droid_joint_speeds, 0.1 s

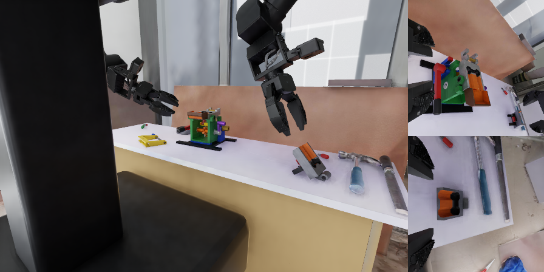R joints -85 -32 143 -107 91 -63 25, 207 -355 98, -8 -45 -89, -98 18 0, 79. L joints -36 62 -107 -96 6 -20 26, 264 122 131, 53 -72 -45, -83 -32 -46, 41. Camera -368 -459 231, 80 55 -25, 57 -82 0

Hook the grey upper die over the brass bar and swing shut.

[0.01, 0.04, -0.02, 0.01, -0.01, -0.01, -0.01, 0.04, 0.00, 0.00, 0.00, 0.00, 0.00, 0.00, 0.00, 0.50]
